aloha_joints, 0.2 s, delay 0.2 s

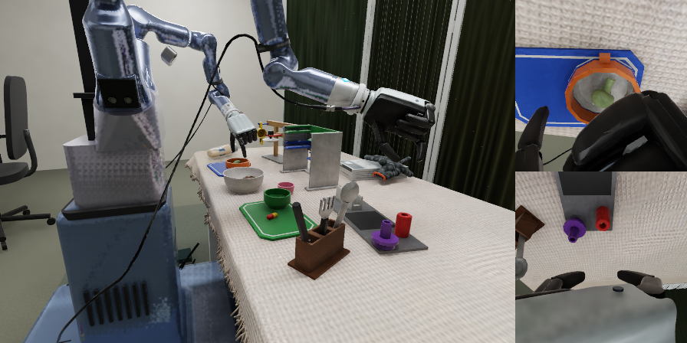R joints 88 -78 -13 -83 34 63 -71, 520 -372 164, -7 -49 -87, 99 -13 0, 38, tips -11 68 132, -10 128 139, -16 85 83, -34 84 78, -53 89 76. L joints -65 -81 39 -64 106 80 -4, 316 195 71, -22 -4 -98, 19 -98 0, 99, tips 20 38 128, 21 152 136, 23 85 77, 39 86 69, 57 92 62. Camera 102 -782 286, 27 92 -28, 96 -28 0
[-1.135, -1.420, 0.676, -1.114, 1.854, 1.405, -0.070, 0.95, 0.020, 0.038, 0.128, 0.021, 0.152, 0.136, 0.023, 0.085, 0.077, 0.039, 0.086, 0.069, 0.057, 0.092, 0.062, 1.540, -1.357, -0.231, -1.441, 0.593, 1.099, -1.235, 0.37, -0.011, 0.068, 0.132, -0.010, 0.128, 0.139, -0.016, 0.085, 0.083, -0.034, 0.084, 0.078, -0.053, 0.089, 0.076]

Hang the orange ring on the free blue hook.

[-1.110, -1.460, 0.673, -1.075, 1.850, 1.399, -0.064, 1.00, 0.020, 0.038, 0.128, 0.021, 0.152, 0.136, 0.023, 0.085, 0.077, 0.039, 0.086, 0.069, 0.057, 0.092, 0.062, 1.540, -1.357, -0.231, -1.441, 0.593, 1.099, -1.235, 0.42, -0.011, 0.069, 0.132, -0.010, 0.127, 0.139, -0.016, 0.085, 0.083, -0.034, 0.084, 0.078, -0.053, 0.089, 0.076]
